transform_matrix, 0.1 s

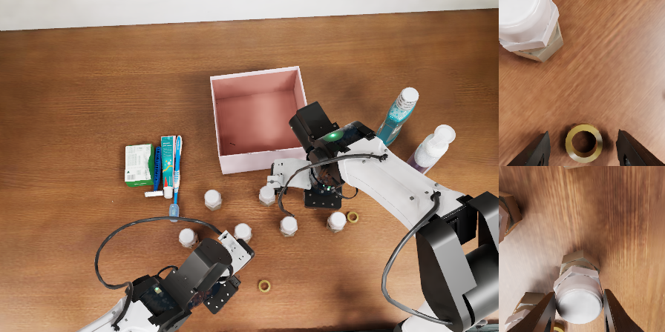R 291 -109 55, 2 1 -100, 99 -12 2, 30. L 155 74 17, 33 -37 -87, -75 -67 0, 43. Camera 18 17 894, 37 0 -93, -4 -100 -2
right matrix: 0.118 0.993 0.020 0.291 0.993 -0.118 0.008 -0.109 0.010 0.019 -1.000 0.055; gripper: 0.030
left matrix: 0.577 -0.746 0.332 0.155 -0.646 -0.665 -0.373 0.074 0.500 0.000 -0.866 0.017; gripper: 0.043

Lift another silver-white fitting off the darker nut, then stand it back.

right matrix: 0.010 1.000 0.012 0.291 1.000 -0.010 0.000 -0.111 0.000 0.012 -1.000 0.051; gripper: 0.019
left matrix: 0.575 -0.748 0.333 0.155 -0.647 -0.664 -0.375 0.074 0.502 0.000 -0.865 0.017; gripper: 0.044
